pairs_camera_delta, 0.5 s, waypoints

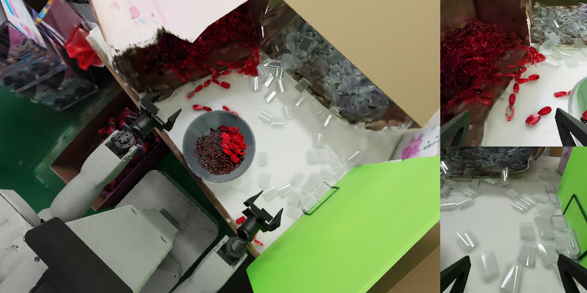R 177 195 1069, 63 -63 44, 74 67 -10, 89. L -179 -154 1077, 64 -66 38, 74 67 -8, 89. Camera 1225, -1 -11 -99

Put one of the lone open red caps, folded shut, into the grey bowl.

R: position x=+1 y=+1 z=+2 | L: position x=+10 y=-12 z=+44 rotation rx=-4.9 ry=-6.1 rz=+3.5 grip=-23
